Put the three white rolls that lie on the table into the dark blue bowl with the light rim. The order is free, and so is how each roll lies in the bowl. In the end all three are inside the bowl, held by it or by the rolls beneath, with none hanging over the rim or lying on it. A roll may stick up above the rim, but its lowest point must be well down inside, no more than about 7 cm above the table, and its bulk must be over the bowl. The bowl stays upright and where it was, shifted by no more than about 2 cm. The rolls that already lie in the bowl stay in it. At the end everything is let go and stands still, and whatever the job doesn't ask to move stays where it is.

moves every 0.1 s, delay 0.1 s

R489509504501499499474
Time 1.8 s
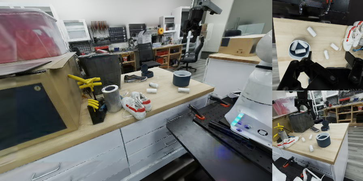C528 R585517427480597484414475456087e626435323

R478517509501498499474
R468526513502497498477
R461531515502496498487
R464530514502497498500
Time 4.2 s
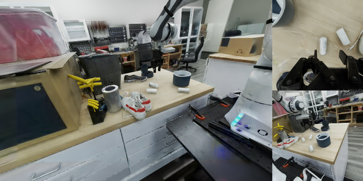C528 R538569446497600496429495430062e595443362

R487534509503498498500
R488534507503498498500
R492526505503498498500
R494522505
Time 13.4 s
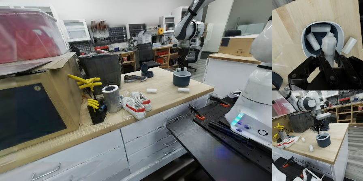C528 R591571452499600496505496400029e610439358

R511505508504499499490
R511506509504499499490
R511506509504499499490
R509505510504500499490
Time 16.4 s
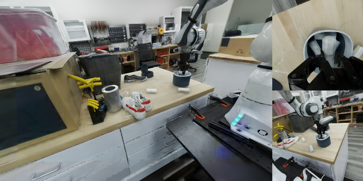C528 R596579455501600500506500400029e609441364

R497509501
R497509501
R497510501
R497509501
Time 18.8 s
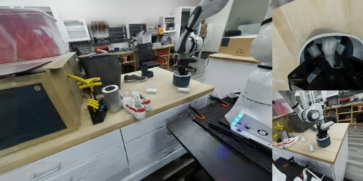C528 R596591455501600500506500400029e606445371

hold
hold
hold
hold
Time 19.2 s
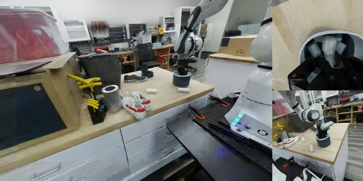C528 R595591455500600500506500400029e606445372

hold
R500499500500500500515
R500499499500500500515
R499499499500500500515
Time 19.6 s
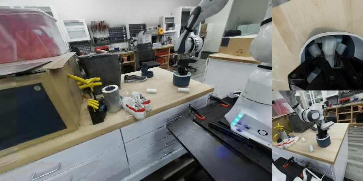C528 R595591456500600500506500400032e606446372

R500499499500500500509
hold
hold
hold
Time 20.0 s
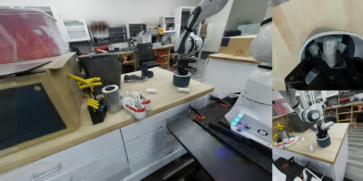C528 R595591456500600500506500400044e606445372

hold
R500484499
R500468499
R500448497499501500500
R500433493499502499500
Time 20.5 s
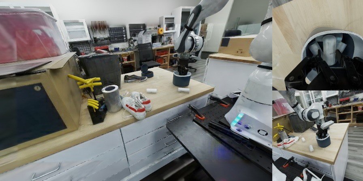C528 R594588456499600500506501400044e607444370

R498434475499507499500
R496442458499512498500
R493463445499515498500
R490480437499515498500
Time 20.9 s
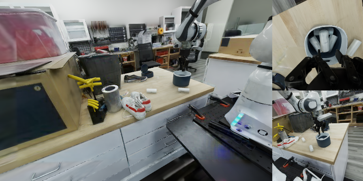C528 R593570453498600500499500400044e611438357

R490492439500514498500
R491503441500514498500
R492509445501515499500
R493510456501513499500
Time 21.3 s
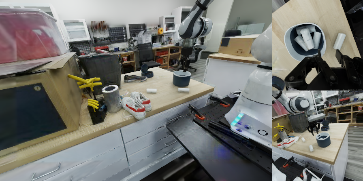C528 R589568437499600498485498401044e614435345

R493516461502512499500
R493521464502512499500
R494517474502509499500
R495520478502508499500
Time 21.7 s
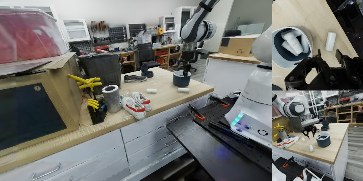C528 R588574426499600498474498404044e615434340

R495521483502508499500
R496518487502506500500
R496520490502505500500
R496519493501504500500
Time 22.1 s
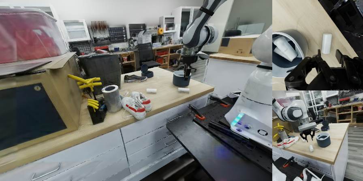C528 R587579421500600499468499405044e614434341

R495519494501504500500
R494516495501504500500
R494514496501503500500
R494513497
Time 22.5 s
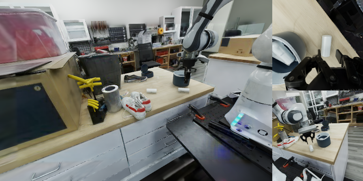C528 R587584420500600499466499406044e613435344

R494512498
R494512498
R494512497
R494510497
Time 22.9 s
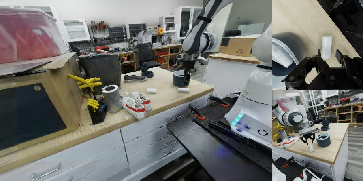C528 R587587419500600499466499406044e612435347

R495507497
R495504498
R495502498
R495501498
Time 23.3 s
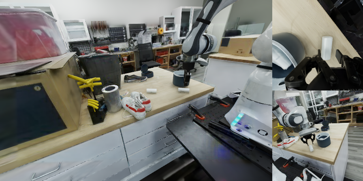C528 R587588419500600499466499406044e611436349

R495501498
R495501498
R497501498
hold
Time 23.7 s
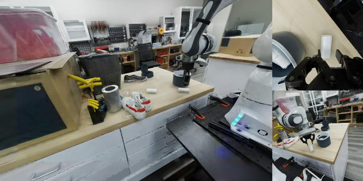C528 R586589419500600500465500406044e611436349

hold
R503501501
R502500501
hold
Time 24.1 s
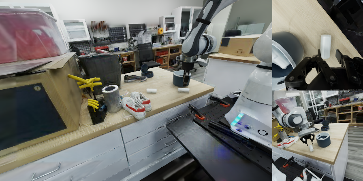C528 R586589419500600500464500407044e610436349

hold
hold
R501509501504499498517
R501517501508500496517
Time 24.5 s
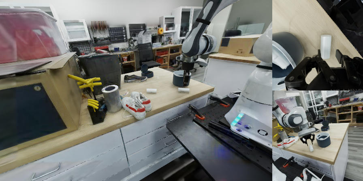C528 R586589419500600501464500407045e610436349

R502518500508500496515
R501520497506500497505
R501518499504500498500
R502515501504500498500
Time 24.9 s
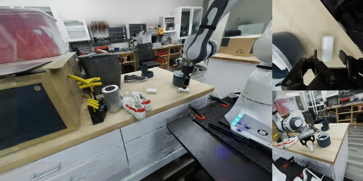C528 R586594419503600508465509407062e609437353

R501512501503501499500
R501511501
R501510501
R501510502
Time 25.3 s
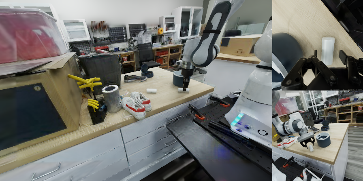C528 R586597418503599511464512407062e608439358

R501511503
R501509504
R501506504
R500504505
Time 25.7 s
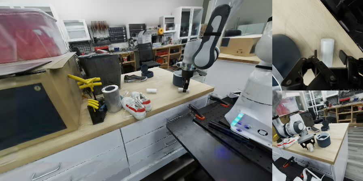C528 R586600418503599511464512408062e606440360

R500502505
R501501505
R501500505
R501500504
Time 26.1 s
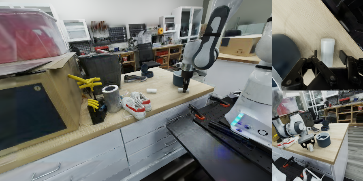C528 R586600418503599511464512408062e606440361

R501501502
R502501501
R502500500
hold
